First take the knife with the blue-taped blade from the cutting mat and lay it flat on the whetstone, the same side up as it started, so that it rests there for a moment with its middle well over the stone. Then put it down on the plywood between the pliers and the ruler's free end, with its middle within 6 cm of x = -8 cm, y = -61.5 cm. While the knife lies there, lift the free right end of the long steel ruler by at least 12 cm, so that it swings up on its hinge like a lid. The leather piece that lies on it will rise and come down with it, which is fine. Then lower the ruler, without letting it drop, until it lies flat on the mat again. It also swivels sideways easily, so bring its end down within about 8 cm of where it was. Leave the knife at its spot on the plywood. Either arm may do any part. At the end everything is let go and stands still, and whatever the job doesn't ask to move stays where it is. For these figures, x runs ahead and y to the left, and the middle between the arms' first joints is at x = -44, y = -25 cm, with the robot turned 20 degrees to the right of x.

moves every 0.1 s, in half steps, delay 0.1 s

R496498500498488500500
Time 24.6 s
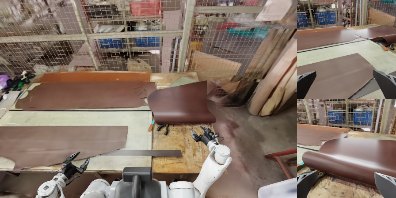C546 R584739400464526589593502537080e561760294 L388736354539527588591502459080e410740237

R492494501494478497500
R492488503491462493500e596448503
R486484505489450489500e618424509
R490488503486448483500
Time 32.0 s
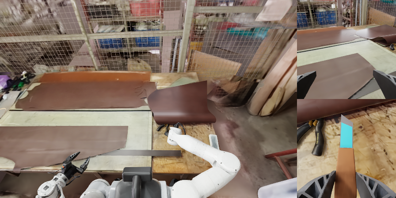C546 R550762395515587547595501469028e598696315 L388736354539527588591502459080e410740237

R646494467502504498490
R648494465
R646494463500504500490
R648494463
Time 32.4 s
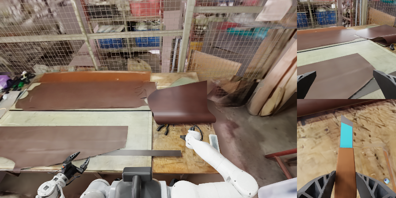C546 R577762389514587547596500471028e605695292 L388736354539527588591502459080e410740237

R640494467502504500490
R631494468
R603494473
R578496481e496486474
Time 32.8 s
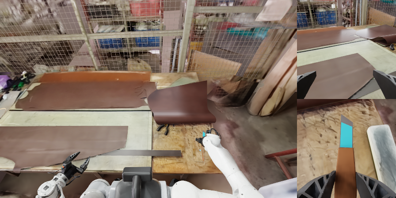C546 R603761382514587547596500471028e606695276 L388736354539527588591502459080e410740237

R539496493e499486490
R517510488
R501506494
hold
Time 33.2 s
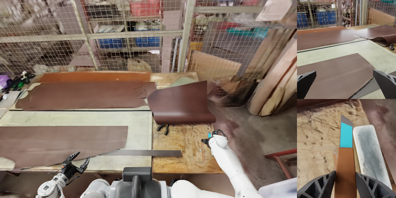C546 R610761380515587547595500469028e605693273 L388736354539527588591502459080e410740237

hold
R498496502
hold
hold
hold
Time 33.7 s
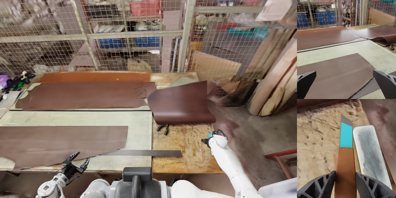C546 R610761380515587548595501469028e605693273 L388736354539527588591502459080e410740237

hold
R522510500500492500490
R542520502500488500490
R579540495498486500490
R595550497498480500490
R583570494496484500490
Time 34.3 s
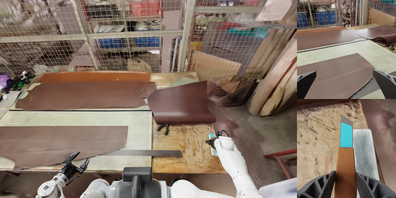C546 R620765381509586550598501481028e605693274 L388736354539527588591502459080e410740237

R556582499498490500490
R522574498498494500490
R506558497
R498536500
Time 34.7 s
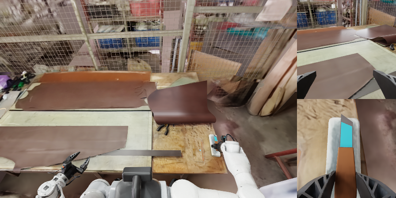C546 R630779381506586550599500487028e606694279 L388736354539527588591502459080e410740237

R498522498
R498508500498500500518
R500504500498500500518
R500502502500500500512
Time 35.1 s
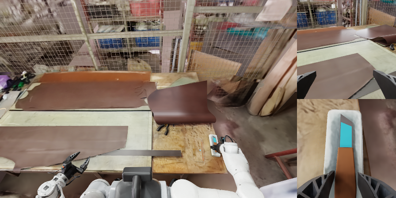C546 R630782381506587549599500487038e606695280 L388736354539527588591502459080e410740237

hold
hold
hold
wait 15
R500500500500500500474
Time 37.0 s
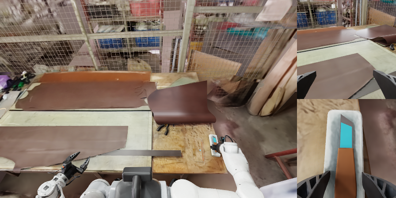C546 R630783381506587549599500487044e606695281 L388736354539527588591502459080e410740237

R500500500500500500474
R500500500500500500486
R500500500500500500492
R500500500500500500492
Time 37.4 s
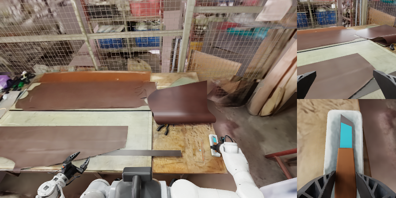C546 R630783381506587549599500487028e606695280 L388736354539527588591502459080e410740237

R500500500500500500492
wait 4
R496474500500498500490
R494448501500496500490
R460442516502476500490
R428454524502456500490
R403478527502444500490
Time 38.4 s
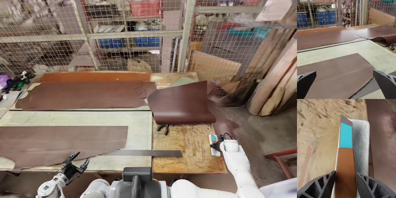C546 R622774382498587549600500505028e606694280 L388736354539527588591502459080e410740237

R401492529502442500490
R395502529500440502490
R393502530500440502490
R395502531500440500490
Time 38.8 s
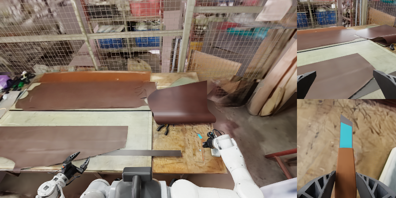C546 R601774388477587543589501547028e606695286 L388736354539527588591502459080e410740237

R395500531502440500490
R393500532502440502490
R393498532502440500490
R392498534502438500490
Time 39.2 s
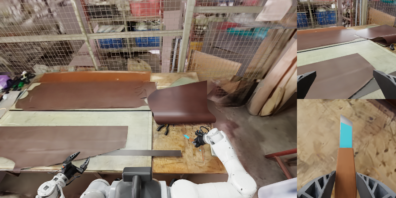C546 R583775392462587531565501576028e605698296 L388736354539527588591502459080e410740237

R390498534500438502490e474532584
R390500534500440500490e466536589
R387516524498440502490
R406546520500448502490
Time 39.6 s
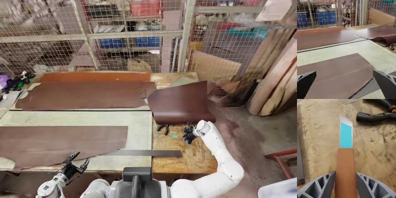C546 R562775397452587512525500597028e599703312 L388736354539527588591502459080e410740237

R424568523502460500490
R457572508498478500490
R478560502498492502490
R496538500
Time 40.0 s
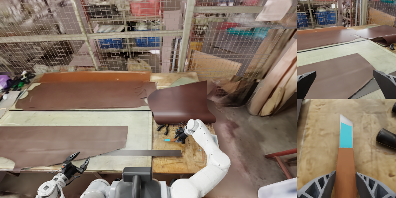C546 R550787401450587501502500600028e592709324 L388736354539527588591502459080e410740237

R498520496
R500506500500500498518
R502502500500500498518
R500500500500500500512
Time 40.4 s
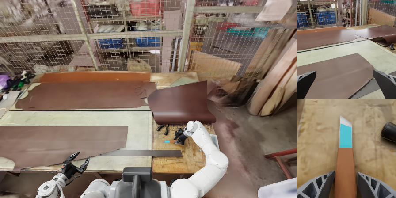C546 R550791400450587501502500600037e591711325 L388736354539527588591502459080e410740237

hold
hold
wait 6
R500470500
R500440498
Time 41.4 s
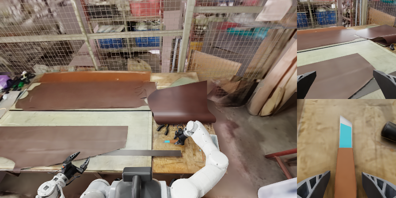C546 R550790400450587500502501600044e591710324 L388736354539527588591502459080e410740237

R504406474501502486510
R509390445502504474510
R510420413505500472514
R516462391503502472509
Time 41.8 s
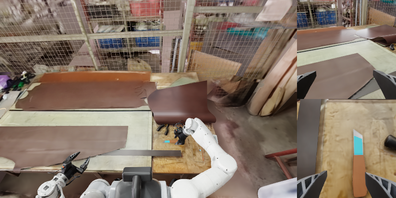C546 R549772389463593500503501600058e598702315 L388736354539527588591502459080e410740237

R515490399500502478509
R513496425501502486505
R509500463501502492500
R505500488
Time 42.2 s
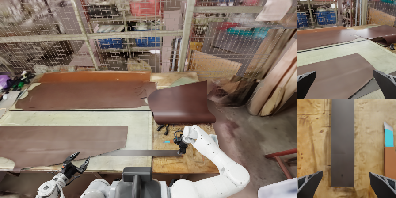C546 R551772374474596500504501600066e603699304 L388736354539527588591502459080e410740237

hold
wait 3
R488520501
R472540499
R460568494498496502500
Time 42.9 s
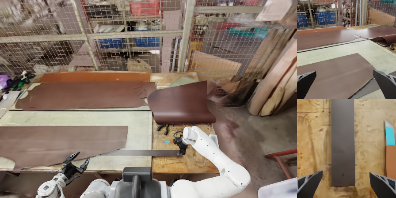C546 R550774374475597502505499600066e603699304 L388736354539527588591502459080e410740237

R461584492
R477572492
R491554491
R498528496
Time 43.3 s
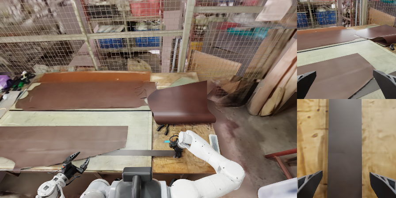C546 R545787374474597501503500600066e601703308 L388736354539527588591502459080e410740237

R498512496
hold
hold
R500502500500500500460
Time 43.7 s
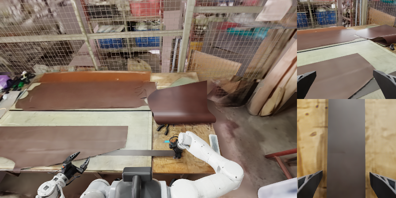C546 R545789373474597500503500600066e601704309 L388736354539527588591502459080e410740237

R500502500500500500460
R498502500500500500460
R498502500500500500460
R500502500500500500460
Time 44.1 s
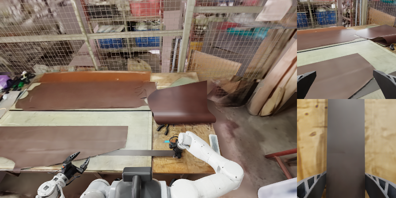C546 R545789373474597501503500600048e601704309 L388736354539527588591502459080e410740237

R500502500500500500460
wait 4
R500490500
R500478500
R500452500500500496490
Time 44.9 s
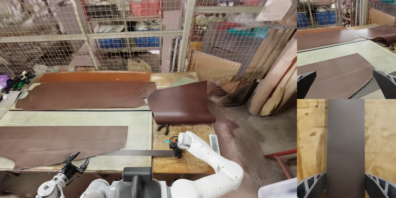C546 R545789373474597500503501600048e601703309 L388736354539527588591502459080e410740237

R500426504
R497404510505500494490
R497396512505500494490
R495394514505500494490
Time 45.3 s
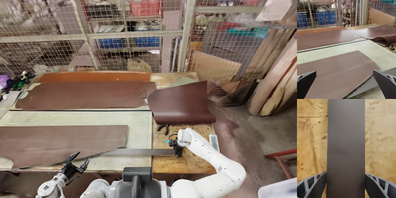C546 R545774371479598498504503600048e601700308 L388736354539527588591502459080e410740237

R495394512505500494490
R495414512504500496490
R495434512506500499490
R495456512
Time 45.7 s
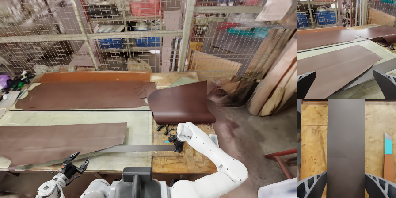C546 R544760372482598498504503600048e601696309 L388736354539527588591502459080e410740237

R497466512
R497478510
R497484510
R499486510
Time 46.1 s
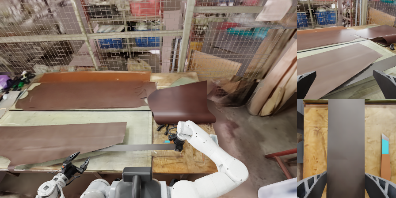C546 R544756372482598498504503600048e601695309 L388736354539527588591502459080e410740237

R499486510
R497488510
R497492506
R500494504
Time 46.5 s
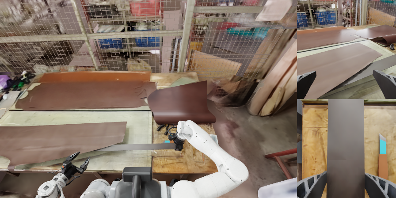C546 R544755372482598500504501600048e601695309 L388736354539527588591502459080e410740237

R500496502
hold
hold
R500512500
R500524500
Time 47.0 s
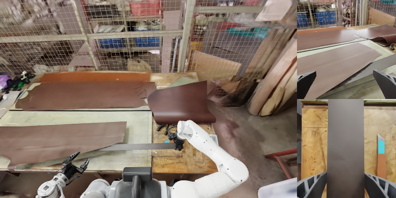C546 R544755373482598501504500600048e601695309 L388736354539527588591502459080e410740237

R502554496498500502490
R505576494498500504490
R503590490495500506490
R503596488495500506490
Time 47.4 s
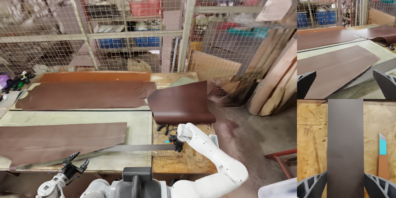C546 R544765374480598502504498600048e601698308 L388736354539527588591502459080e410740237

R503594488495500506490
R501586488495500506490
R501570488494500503490
R499556486494500503490
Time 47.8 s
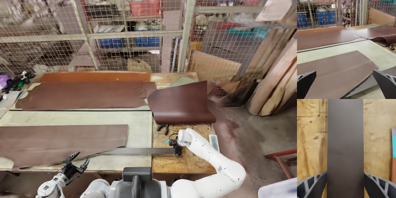C546 R545781375476597503504498600048e601701308 L388736354539527588591502459080e410740237

R499540488
R499530486
R499520488
R499516488
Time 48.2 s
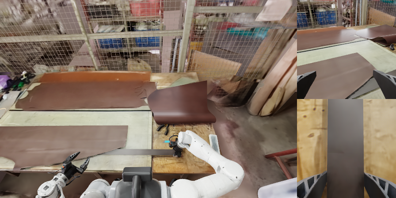C546 R545787375475597502504499600048e601703309 L388736354539527588591502459080e410740237

R499512488
R499510488
R499510488496498502519
R499510488496498502519
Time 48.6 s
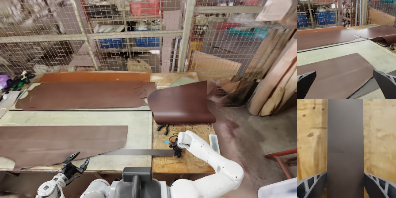C546 R545788374475597502504499600049e601703309 L388736354539527588591502459080e410740237

R501506492498500500516
R503506494
R503506494
R504504496
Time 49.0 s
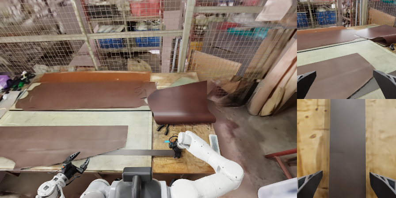C546 R544788373474597501503500600066e601704309 L388736354539527588591502459080e410740237

R502502498
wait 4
R502478500
R502454500
R515426507
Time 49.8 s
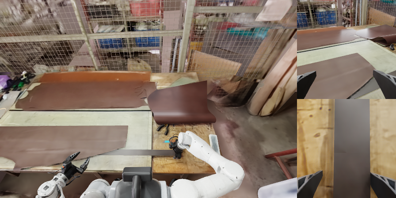C546 R545787372475597500503501600066e601703308 L388736354539527588591502459080e410740237

R528414507
R533426509
R531444509
R518470506
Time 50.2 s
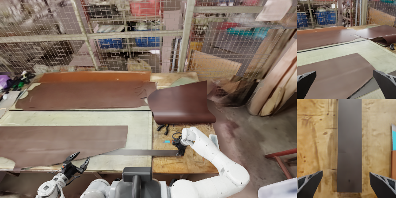C546 R549773372474597500503501600066e603699304 L388736354539527588591502459080e410740237

R507486507
R502494504
R500496504
R500496504
R502496504
R502498504
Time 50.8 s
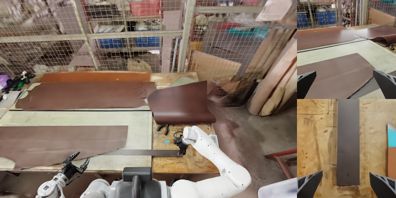C546 R551770372474597500503500600066e603698303 L388736354539527588591502459080e410740237

R500498502
hold
hold
hold
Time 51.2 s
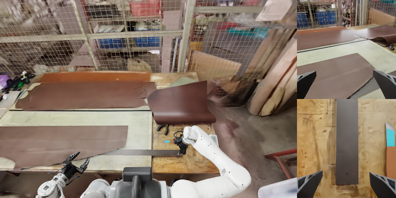C546 R551770373474597501504500600066e603698303 L388736354539527588591502459080e410740237

hold
hold
hold
hold
